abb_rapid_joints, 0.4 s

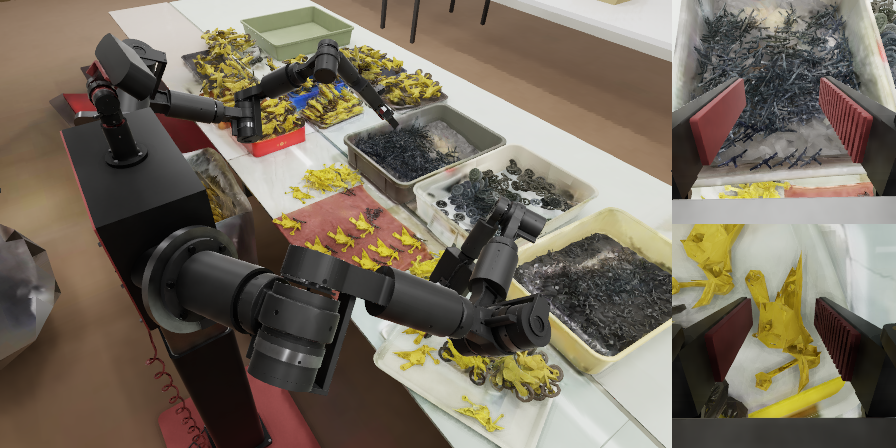R joints -47 57 70 -66 67 116 -147, 417 -316 23, -43 1 -90, 3 100 0, 49. L joints 23 80 -70 -73 -16 92 -41, 740 255 232, 63 -5 -77, -6 -100 1, 58. Camera -104 -704 956, 40 61 -69, 84 -55 1
T_ROB_R: MoveAbsJ [-46.6,57.2,69.8,-65.6,67.1,116.4,-146.5], vmax, fine, tool0;
T_ROB_R: g_MoveTo 49.1;
T_ROB_L: MoveAbsJ [23.4,79.5,-70.3,-72.8,-16.3,92.0,-41.5], vmax, fine, tool0;
T_ROB_L: g_MoveTo 58.4;

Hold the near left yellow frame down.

T_ROB_R: MoveAbsJ [-44.9,56.4,70.8,-68.3,69.0,119.9,-143.4], vmax, fine, tool0;
T_ROB_R: g_MoveTo 47.0;
T_ROB_L: g_MoveTo 59.9;
